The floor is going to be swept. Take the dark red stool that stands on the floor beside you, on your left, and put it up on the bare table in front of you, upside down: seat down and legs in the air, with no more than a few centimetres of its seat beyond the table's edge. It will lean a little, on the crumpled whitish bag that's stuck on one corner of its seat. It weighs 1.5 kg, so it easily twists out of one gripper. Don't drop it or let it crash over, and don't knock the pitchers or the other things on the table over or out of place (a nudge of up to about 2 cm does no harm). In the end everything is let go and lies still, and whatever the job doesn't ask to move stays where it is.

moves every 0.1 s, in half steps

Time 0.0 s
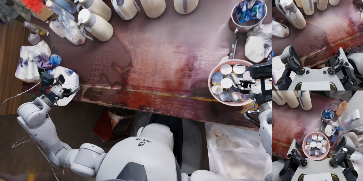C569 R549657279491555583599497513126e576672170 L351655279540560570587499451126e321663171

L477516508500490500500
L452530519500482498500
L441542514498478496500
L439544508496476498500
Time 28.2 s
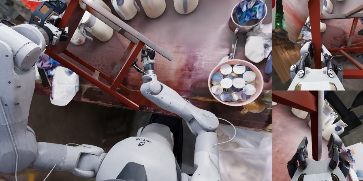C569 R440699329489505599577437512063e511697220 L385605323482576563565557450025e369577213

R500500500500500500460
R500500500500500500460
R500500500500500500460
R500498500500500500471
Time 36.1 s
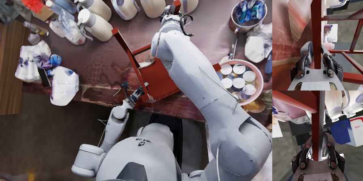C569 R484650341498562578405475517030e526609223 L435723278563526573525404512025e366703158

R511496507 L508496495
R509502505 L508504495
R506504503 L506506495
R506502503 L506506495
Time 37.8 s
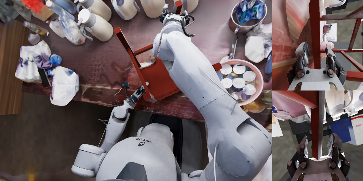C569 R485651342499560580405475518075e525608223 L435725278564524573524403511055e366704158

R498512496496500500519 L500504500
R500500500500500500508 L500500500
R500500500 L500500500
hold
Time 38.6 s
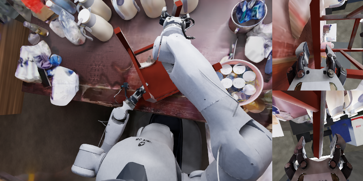C569 R485650338500561579405475518088e527606221 L433724275563524574523403511055e365702155

R494454444500500502500 L455486450
R506434439 L447458457
R520412436e513438428 L438430462
R523410451e501442432 L444424480
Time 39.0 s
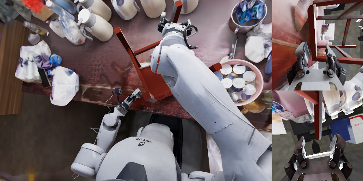C569 R487637326498561579405474518088e531597211 L423714267564524574523403511055e358694146

R529424469 L457436490
R516464484 L478462498
R508488495 L492488501
hold
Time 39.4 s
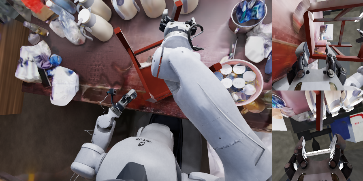C569 R490630323499561580405474518088e532593205 L419708266563524574524403511055e356691144

hold
hold
hold
hold
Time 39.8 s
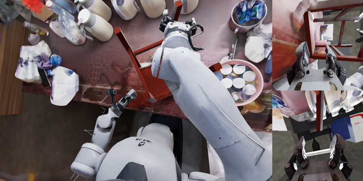C569 R490630323499561579405474518088e532593205 L419708266563524574524403511055e356691144

hold
hold
hold
hold
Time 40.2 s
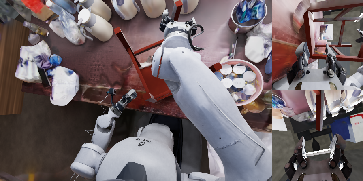C569 R490630323499561579405474518088e532593205 L419708266563524574524403511055e356691144

hold
hold
hold
hold
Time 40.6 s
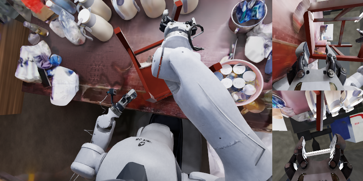C569 R490630323499561579405474518088e532593205 L419708266563524574524403511055e356691144

done
